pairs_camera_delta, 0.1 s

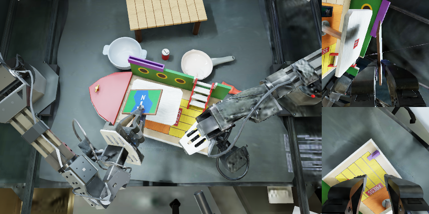R 106 79 684, -4 29 96, -82 54 -20, 29. L -52 15 627, 27 -79 55, -31 -62 -72, 2. Camera 825, 1 -30 -95

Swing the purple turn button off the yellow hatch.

R: position x=+8 y=+33 z=+27 rotation rx=-0.8 ry=+3.6 rz=+6.7 | L: position x=+1 y=-13 z=-7 rotation rx=-5.9 ry=+2.5 rz=-5.0 grip=-2
